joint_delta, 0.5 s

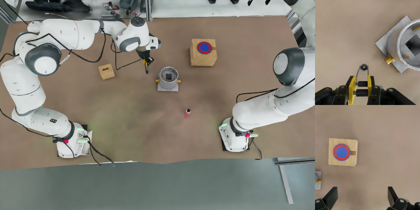R joints -1 -5 -3 -92 0 89 -5, 529 -558 509, 5 -1 -100, 3 -100 2, 87. L joints -19 26 -35 -106 18 130 -15, 425 28 176, 3 -7 -100, -71 -70 3, 32. Camera -260 -12 1160, 36 -2 -93, -4 -100 1

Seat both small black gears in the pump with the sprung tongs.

R500500500500500500500499 L367529528700504329201468
